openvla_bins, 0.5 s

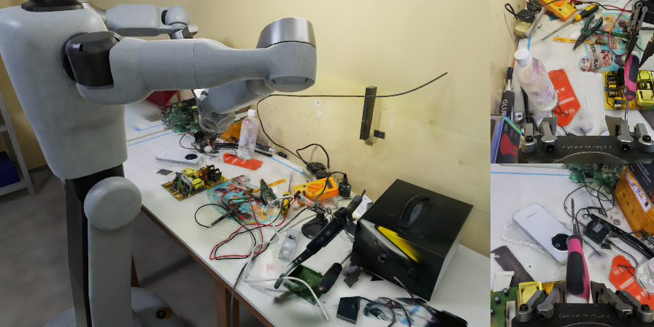R -133 -64 1231, -18 32 93, 88 -37 30, 30. L -146 -251 1355, 37 93 3, -76 33 -57, 62. Camera 684, 0 -87 -49

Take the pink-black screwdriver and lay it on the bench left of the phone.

126 122 139 131 129 125 0 120 166 101 136 144 144 130
